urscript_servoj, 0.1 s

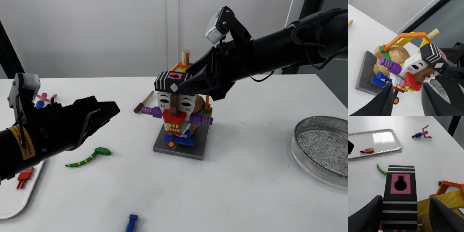R joints 10 103 -76 71 58 -101, 396 -50 227, 26 83 -49, 96 -29 3, 47. L joints -24 74 -26 24 -33 -67, 316 98 209, 77 -58 -26, -24 -64 73, 30. Camera -2 -21 470, 76 1 -65, 0 -100 -1
servoj([0.1807, 1.7993, -1.3306, 1.2335, 1.0064, -1.7701]) # right
rq_move(134) # right
servoj([-0.4131, 1.2934, -0.4541, 0.4140, -0.5682, -1.1712]) # left
rq_move(177) # left

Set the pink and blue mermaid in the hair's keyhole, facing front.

servoj([0.1046, 1.6939, -1.2739, 1.2100, 1.0903, -1.7108]) # right
rq_move(133) # right
servoj([-0.4614, 1.2715, -0.5413, 0.3257, -0.3064, -1.2402]) # left
rq_move(178) # left
